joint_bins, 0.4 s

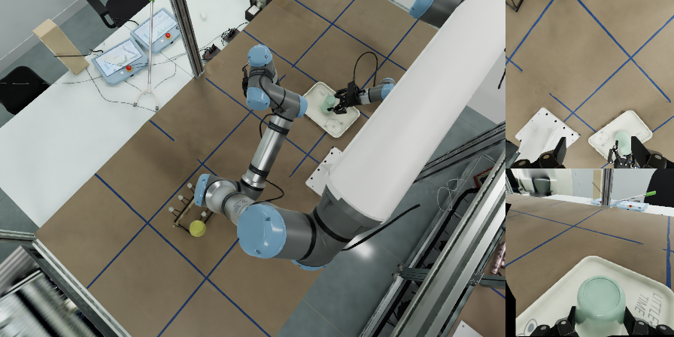R joints -5 -99 101 -17 40 49, 281 -295 51, 69 39 -61, 49 -87 0, 69. L joints -46 -147 -109 -53 -135 -101, 414 49 387, -19 -18 -97, 69 -72 0, 88. Camera 102 594 1463, 18 -23 -96, -78 -63 0

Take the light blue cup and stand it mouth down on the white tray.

128 129 125 129 128 128 84 128 128 128 128 128 128 254
